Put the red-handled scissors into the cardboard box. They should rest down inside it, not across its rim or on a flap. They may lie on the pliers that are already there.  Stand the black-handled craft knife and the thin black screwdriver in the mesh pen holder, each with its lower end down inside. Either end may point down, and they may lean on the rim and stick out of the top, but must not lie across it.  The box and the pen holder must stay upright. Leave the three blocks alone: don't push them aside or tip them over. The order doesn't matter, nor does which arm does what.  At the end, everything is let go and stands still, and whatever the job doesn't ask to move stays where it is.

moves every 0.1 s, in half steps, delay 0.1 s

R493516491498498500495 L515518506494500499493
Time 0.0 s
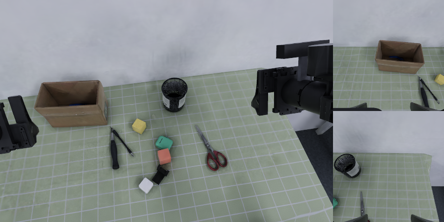C557 R564621333486568572598500518074 L418616309487564576598500518074

R485530481496496499495 L528534515490498498493
R480548471492494497491 L545556523483498495483
R476566462488492496494 L550576528477496494490
R476576460485492496500 L548588530472492496493
R486560472488496496500 L531568519480492497508
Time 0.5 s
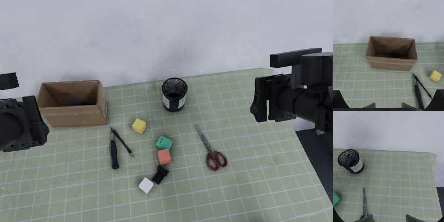C557 R561624331484569571598500522058 L425621312490568573599499515045

R484560471488496496490 L531564519482490497484
R483560469490496496491 L535564520482490497486
R476572462488494496500 L547578526476490496500
R485560467488496496500 L537566520480492497506
R485562469489496494490 L533560519480492497489
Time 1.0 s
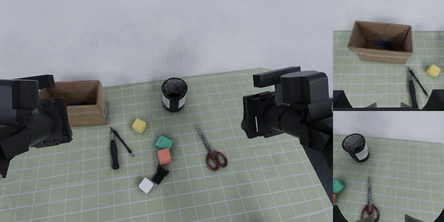C557 R556635324481574565596500528052 L435635317490578562599499517040

R483564467491496494492 L535556520482492497490
R476574460489494494500 L547566526478492497500
R475582454487494494493 L553582523472494498500
R479578456487496494490 L550584516470492497500
R480572460488496496500 L543574511472492498500
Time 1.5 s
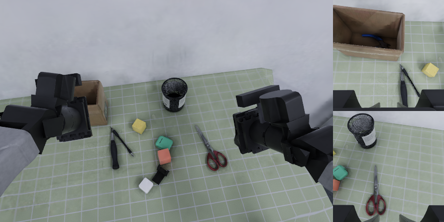C557 R551646317479578559594499534033 L444646323491584553598498519028

R488554472492498497500 L528554502480492499500
R492548476492500497490 L523546498482494499500
R493544479494500497491 L519542495482494501500
R494548477493500495500 L518544499482494501500
R496548475491500494500 L519546497482496501500
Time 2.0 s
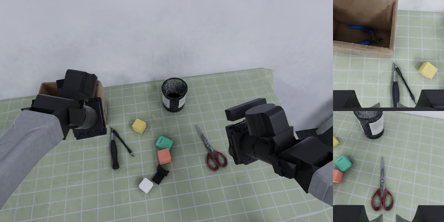C557 R547653313477580556593500538024 L450653326492588546598498522028

R498544477491500494500 L514542490482496501500
R499542482491500494500 L510538489484498501500
R501544480491500494500 L512534490484498501500
R503546478489500494500 L511534492484498501500
R503546478489500492500 L514536490484498501500
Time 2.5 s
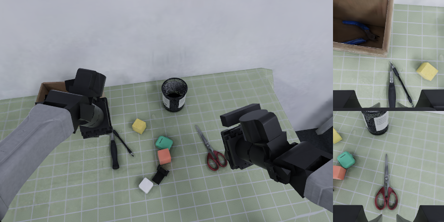C557 R545656311476580555592500540024 L453657327492590542597498523028

R503542480491500493500 L510534487486498502500
R505538483491502494500 L506530485486498502500
R509534483491502494500 L504526485488500502500
R510532485491502494500 L502524486489500502500
R510530485491502494500 L503524484489500502500
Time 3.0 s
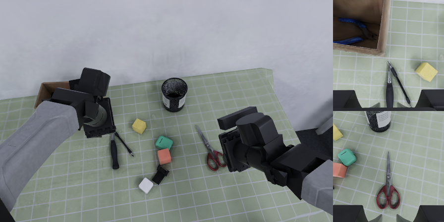C557 R544657310476581554591500540024 L454658328492591540597498524028

R510530485491502494500 L503524484489500502500
R510528485493502495500 L502522486489500502500
R507518491495502495500 L500516488492500501500
R505506497 L497508493
hold
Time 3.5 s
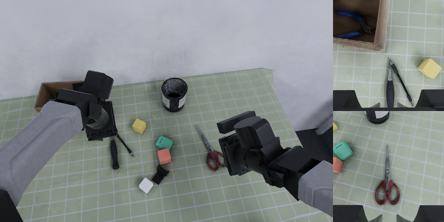C557 R546661308479583551592499540024 L454661326491593536597500523028

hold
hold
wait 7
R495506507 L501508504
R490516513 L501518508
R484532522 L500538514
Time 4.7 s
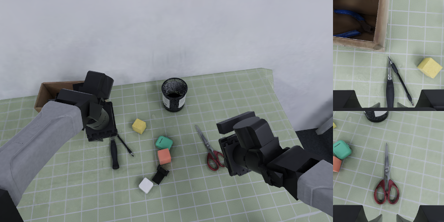C557 R546662308480584550592499539024 L455661326491593535597500523028

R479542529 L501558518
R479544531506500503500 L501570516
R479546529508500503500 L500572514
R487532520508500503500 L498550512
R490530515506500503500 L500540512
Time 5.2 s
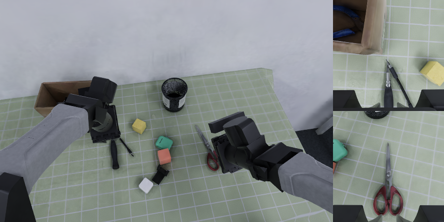C557 R543669312480584550592498540024 L455669328492593535597500523028

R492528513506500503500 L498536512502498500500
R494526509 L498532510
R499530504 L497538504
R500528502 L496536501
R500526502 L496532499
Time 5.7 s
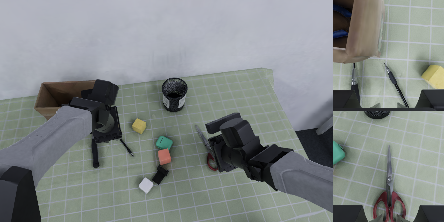C557 R541673314479583551592498540024 L456673330492593536597499523028

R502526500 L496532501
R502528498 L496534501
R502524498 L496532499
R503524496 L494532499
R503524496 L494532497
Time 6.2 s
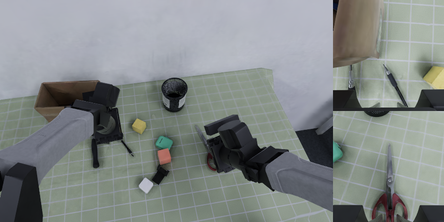C557 R541676315479583552592498540024 L456676330492593536597499523028

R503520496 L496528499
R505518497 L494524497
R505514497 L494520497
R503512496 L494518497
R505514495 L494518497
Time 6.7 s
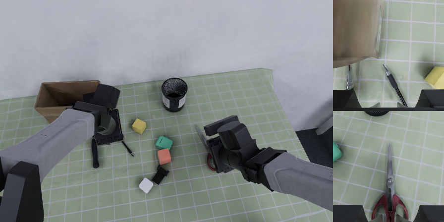C557 R541677315479583552592498540024 L456677330492593536597499523028

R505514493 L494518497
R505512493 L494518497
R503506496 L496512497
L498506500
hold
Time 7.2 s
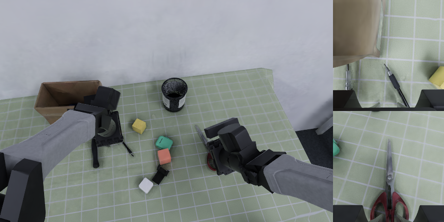C557 R541679314479583552592498540024 L455680330491593535597500523028

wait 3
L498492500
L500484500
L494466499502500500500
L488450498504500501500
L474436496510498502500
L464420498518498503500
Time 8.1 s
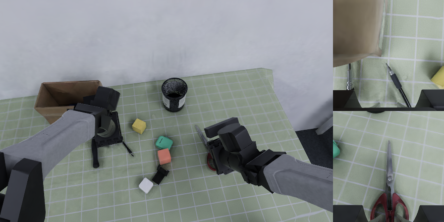C557 R541678314479583552592498540024 L454680329491594534597501524028

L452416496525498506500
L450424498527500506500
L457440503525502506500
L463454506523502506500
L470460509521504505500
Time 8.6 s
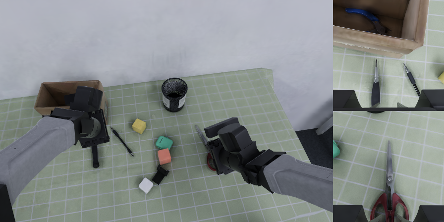C557 R541678314479583552592498540024 L446671327487590542596500528028

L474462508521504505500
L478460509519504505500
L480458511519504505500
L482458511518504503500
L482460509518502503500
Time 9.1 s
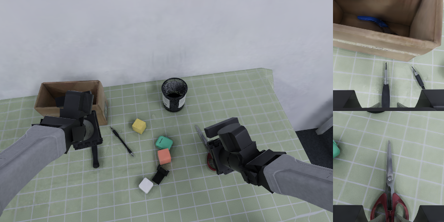C557 R541678314479583552592498540024 L441669327485586549596501528028

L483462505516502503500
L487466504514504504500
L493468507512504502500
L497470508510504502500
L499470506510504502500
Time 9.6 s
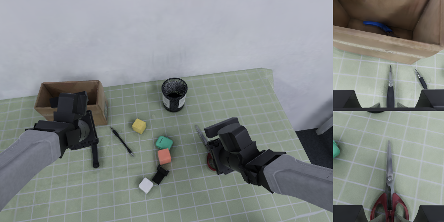C557 R541678314479583552592498540024 L438668327484584552596501529028

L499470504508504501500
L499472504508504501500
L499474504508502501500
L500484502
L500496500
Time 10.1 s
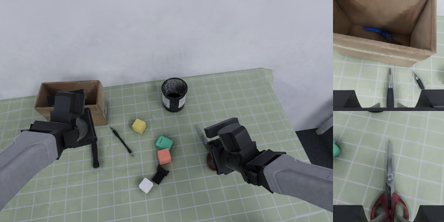C557 R541678314479583552592498540024 L438665328484582556596500527028

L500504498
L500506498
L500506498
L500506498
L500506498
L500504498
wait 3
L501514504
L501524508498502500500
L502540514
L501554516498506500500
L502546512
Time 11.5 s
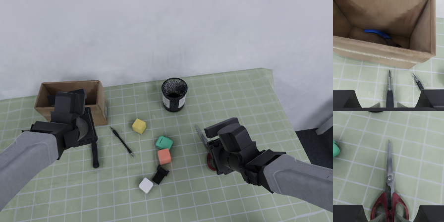C557 R541678314479583552592498540024 L438667329484581556596500527028

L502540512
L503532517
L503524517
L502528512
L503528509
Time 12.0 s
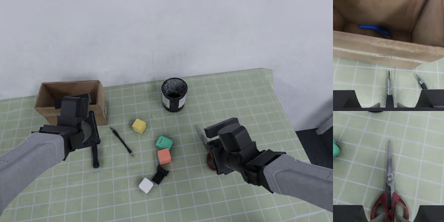C557 R541678314479583552592498540024 L438673330484581556597501526028

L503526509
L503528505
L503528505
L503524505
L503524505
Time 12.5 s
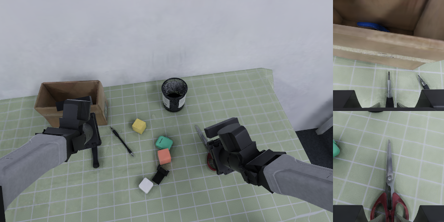C557 R541678314479583552592498540024 L438676331484581556597501526028

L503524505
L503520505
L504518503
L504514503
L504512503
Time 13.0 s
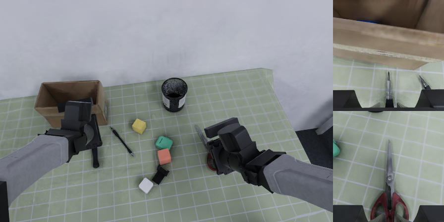C557 R541678314479583552592498540024 L438678331484581557597501526028

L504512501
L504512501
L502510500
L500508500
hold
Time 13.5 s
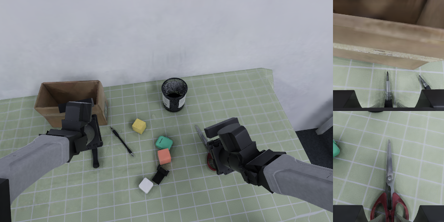C557 R541678314479583552592498540024 L438679331485581556597500525028

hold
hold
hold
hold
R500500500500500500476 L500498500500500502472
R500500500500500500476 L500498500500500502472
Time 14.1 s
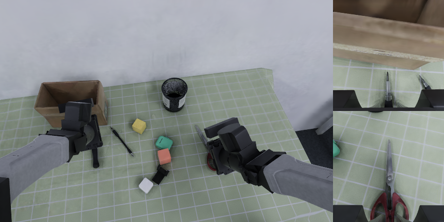C557 R541678314479583552592498540019 L438680331486581556597500525022

R500500500500500500487 L500498500500500502485
R500500500500500500488 L500498500500500500487
R500500500500500500488 L500498500500500500487
L500498500500500500487
R500496500 L500490500
R500490500 L500484500
R500478502 L498460498
R500464502 L498436498
R498448502 L500408500
